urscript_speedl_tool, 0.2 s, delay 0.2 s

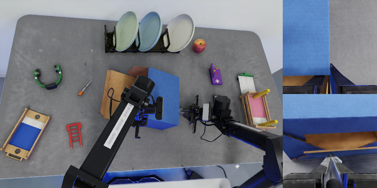R 307 804 240, -93 31 18, 19 -1 98, 0. L 127 725 178, 31 95 -4, -8 -2 -100, 3. Camera 860, 16 92 36, 99 -17 0

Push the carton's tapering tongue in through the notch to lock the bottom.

speedl(in_tool([0.049, -0.007, 0.056, 0.03, 0.12, 0.01]), a=5) # right
rq_move(255) # right
speedl(in_tool([0.005, 0.000, 0.001, 0.00, 0.00, 0.00]), a=5) # left
rq_move(255) # left
